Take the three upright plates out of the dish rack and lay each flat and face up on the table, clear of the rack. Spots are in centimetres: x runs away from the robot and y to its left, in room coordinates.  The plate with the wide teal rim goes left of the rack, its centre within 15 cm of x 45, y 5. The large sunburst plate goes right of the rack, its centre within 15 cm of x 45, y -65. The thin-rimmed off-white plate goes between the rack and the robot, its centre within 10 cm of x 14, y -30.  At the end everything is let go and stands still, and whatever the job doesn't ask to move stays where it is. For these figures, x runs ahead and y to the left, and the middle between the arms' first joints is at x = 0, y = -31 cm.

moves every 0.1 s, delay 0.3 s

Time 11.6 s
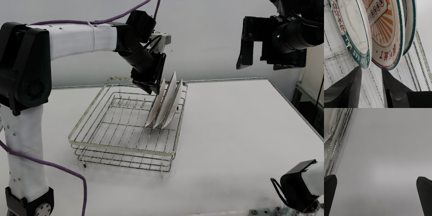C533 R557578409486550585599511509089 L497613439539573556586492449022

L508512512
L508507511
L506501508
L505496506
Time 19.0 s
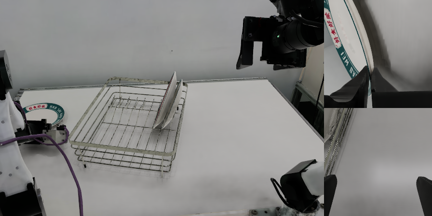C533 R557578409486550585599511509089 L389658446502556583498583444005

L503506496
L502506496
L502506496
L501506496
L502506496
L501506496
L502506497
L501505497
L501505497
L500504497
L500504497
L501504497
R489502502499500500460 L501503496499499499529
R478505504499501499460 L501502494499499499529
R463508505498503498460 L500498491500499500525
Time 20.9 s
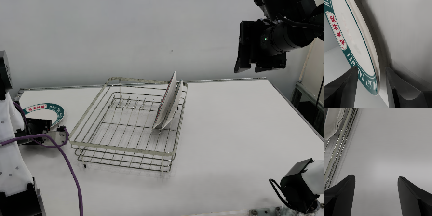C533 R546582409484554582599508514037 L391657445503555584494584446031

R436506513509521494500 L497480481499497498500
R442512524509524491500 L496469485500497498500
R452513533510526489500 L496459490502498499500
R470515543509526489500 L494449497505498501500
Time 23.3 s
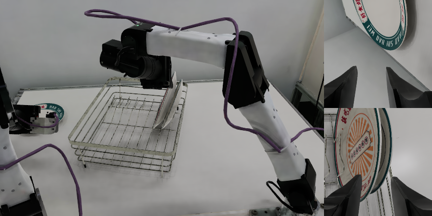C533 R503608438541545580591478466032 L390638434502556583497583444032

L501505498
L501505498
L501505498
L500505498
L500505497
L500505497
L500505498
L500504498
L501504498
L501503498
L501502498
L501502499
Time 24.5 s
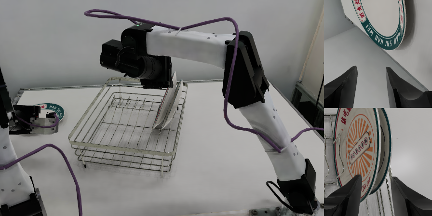C533 R503608438541545580591478466032 L390638434502556583498583444032

hold
hold
R502503503500501501500
R503504507500501502500
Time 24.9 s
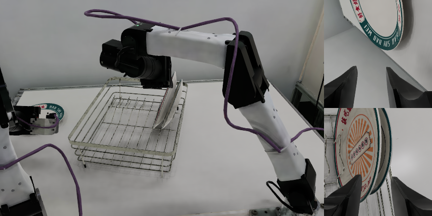C533 R503608438541545580591478466032 L390639433502557582498582443032

R506508514500501503500
R509509518500501503500
R509506520500501505500
R507500520501500507500
R504495518502499507500
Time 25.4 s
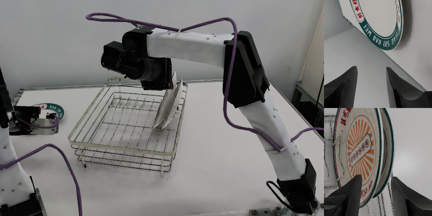C533 R504611440542545579591477465032 L390639433502557582498582443032

R503494515502499507500
R501494511502498506500
R500495508501498505500
R500493504501498505500
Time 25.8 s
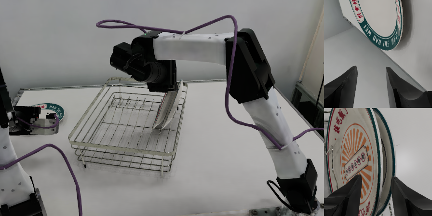C533 R508615447543545578590478463032 L390639433502557582498582443032

R499490502501499505500
R499489500501499505500
R500489499501500504500
R500489499501500504500
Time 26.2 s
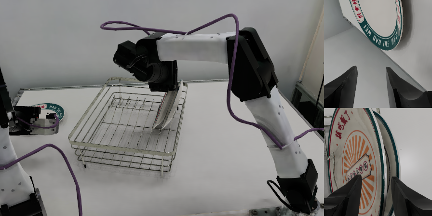C533 R508617449542545579591479464032 L390639433502557582498582443032

R500489499501500504500
R500489499501500504500
R500491499501500503500
R500495500
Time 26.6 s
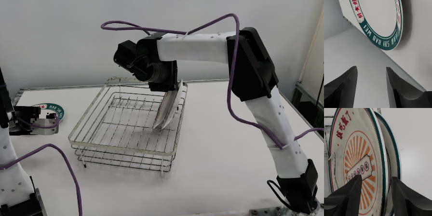C533 R508617449541546579591479464032 L390639433502557582498582443032

hold
R499503501
R499503501
R499503501
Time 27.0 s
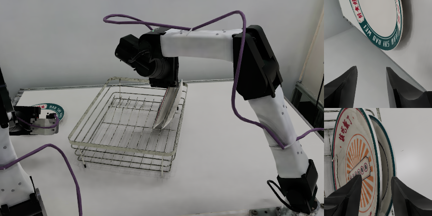C533 R508613449540546579592482464032 L390639433502557582498582443032

R499503501
R499502501
R499502501
R499502500
R499502500
R499502500
R499502500
R499503500
R500503500
R500503500
R500503500
hold
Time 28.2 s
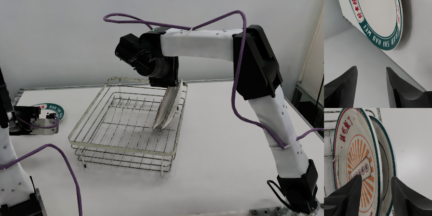C533 R508613449539546579592483464032 L390639433502557582498582443032

hold
hold
hold
R501498499500500498469
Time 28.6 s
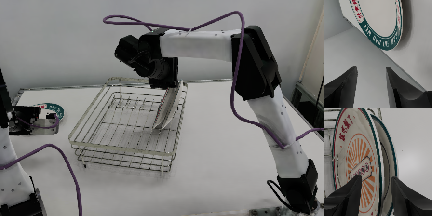C533 R508614449540546579592482464032 L390639433502557582498582443032

R501497499499500496469
R501497499499500496481
hold
hold
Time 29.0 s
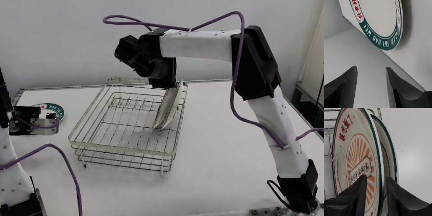C533 R508614449540546579592481464013 L390639433502557582498582443032

hold
R502494498
R504489498
R507479498
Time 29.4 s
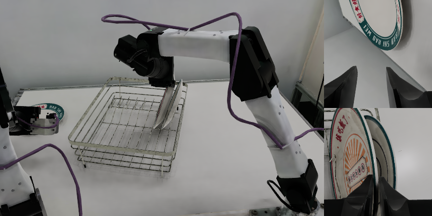C533 R508613450541546579591480464005 L390639433502557582498582443032

R510469498
R513455498
R516444498503500500496
R522432499504500501496
R526425500504501502496
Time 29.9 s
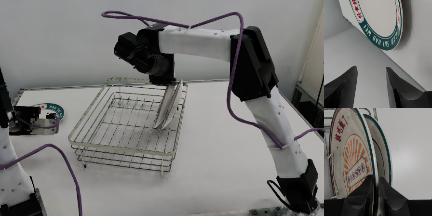C533 R509611448541548577591478465005 L390639433502557582498582443032

R533426505503502512496
R539430509503503521496
R548450511504505527496
R556456510506506531496
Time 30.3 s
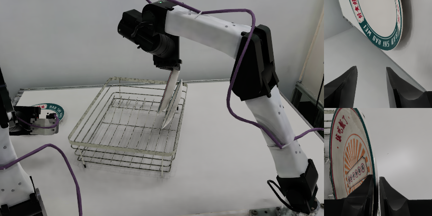C533 R513592448539549578592482465005 L390639433502557582498582443032

R559461505512507536496
R558464504519507539496
R561483506521508538496
R562500511522508537496
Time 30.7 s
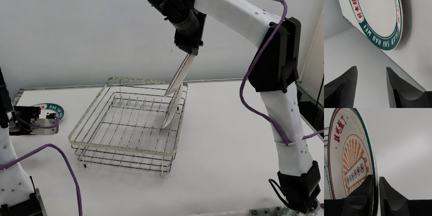C533 R529585451533560573590502457005 L390639433502557582498582443032

R558518517521507534496
R552529522520505532496
R546536523519503529496
R538529526523500529496
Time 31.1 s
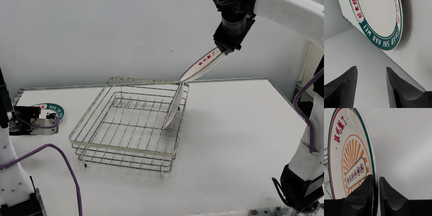C533 R551587449525560576579532448005 L390639433502557582498582443032

R533516526530498529496
R532506527535498527496
R530505526537497524496
R529507526537496521496
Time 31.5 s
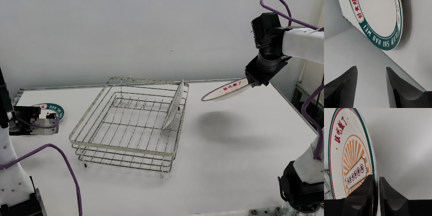C533 R574614446524569568562543434005 L390639433502557582498582443032

R521509529536495517496
R516512532534494514496
R508510534532493510496
R504506533532493507496
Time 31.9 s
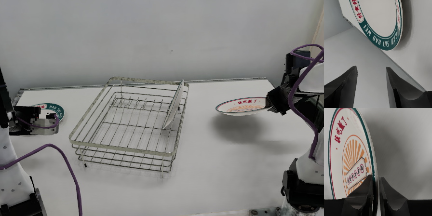C533 R591637443517567573542562434005 L390639433502557582498582443032

R502501528530493504496
R501507517524495502496
R500509509518496500496
R498512504513497498496
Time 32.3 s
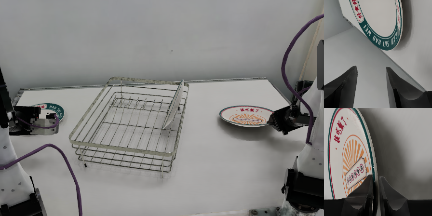C533 R595651449509557582534575444005 L390639433502557582498582443032

R498512499508497497496
R497512495505498497496
R497510492502498498496
R497508491
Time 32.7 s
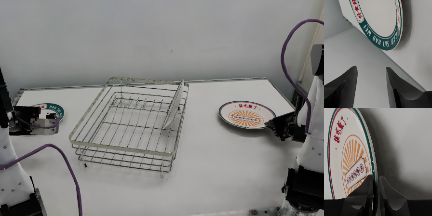C533 R595655453507545589534583455005 L390639433502557582498582443032

R497507490499498498496
R497507489498498498496
R497507489498498498496
R497507489498498498496
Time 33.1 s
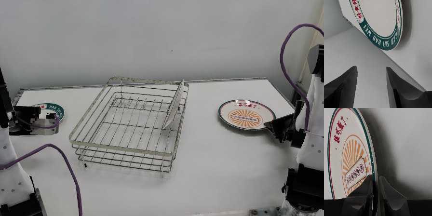C533 R595656453507542590534584458005 L390639433502557582498582443032

R497507490498498498496
R497507493498498498496
R498506495498498498496
R498506496498498498496
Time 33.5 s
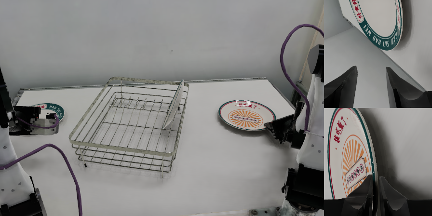C533 R595656452507542591534584458005 L390639433502557582498582443032

R498506496497498499496
R498506496497498499496
R498506497497499499496
R498506497497499499496
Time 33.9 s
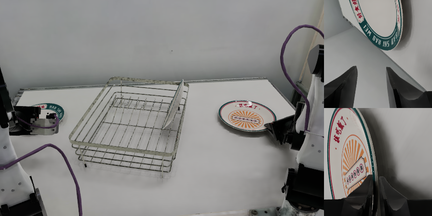C533 R595656452507541591535584459005 L390639433502557582498582443032

R498506497
R498505497
R499504496497499500528 L501496500499499496500
R500502496498499500528 L502493501498498492500
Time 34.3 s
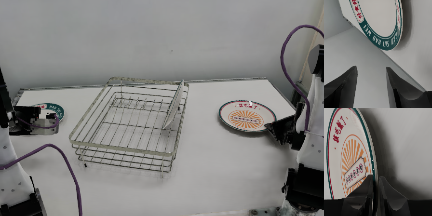C533 R595656452507541591536584459006 L390639433502557582498582443032

R503497494499500501524 L504488501497496486500
R509501490497503503500 L506478505498494483500
R514500485496504505500 L519467507498493478500
R517497483497505506500 L532462506497492475500
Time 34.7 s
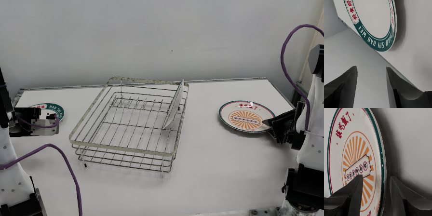C533 R594655452505540592541583462030 L390640432503560580502580440032

R516489484498505506500 L555458503495491471500
R514482486498504506500 L571458499492490468500
R512470490500504505500 L579461489490487468500
R511459495502503505500 L579463481488485469500
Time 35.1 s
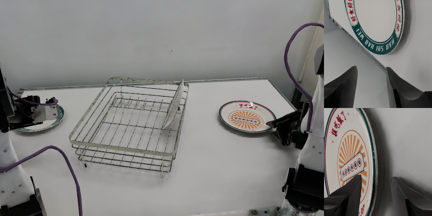C533 R597655447505542590542581459032 L395634434508562578520576438032

R509448501506502504500 L576466474487482470500
R508441506509501504500 L574467471486481471500
R509443511511501503500 L573467472486481472500
R510444516512502503500 L573468473487481474500
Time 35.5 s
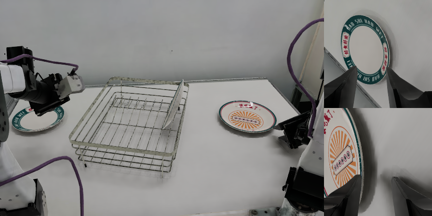C533 R600653440507551586539578450033 L420622433522564574541563434032

R509452518512502502500 L574470478487482475500
R508457519513502502500 L575472482488482477500
R509459521514502501500 L576475489489483479500
R510459523516503500500 L578481496489484480500
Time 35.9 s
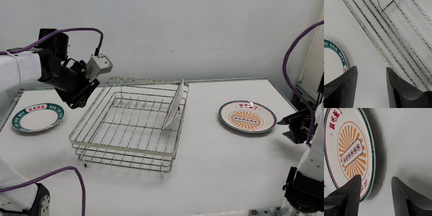C533 R601647437505555584538577448033 L450613424532567567562538431032

R511456525517503499500 L575489502490485482500
R512455526518503499500 L572492507491485484500
R511457524517503499500 L563496516494486486500
R510463520515503500500 L558497523496487487500
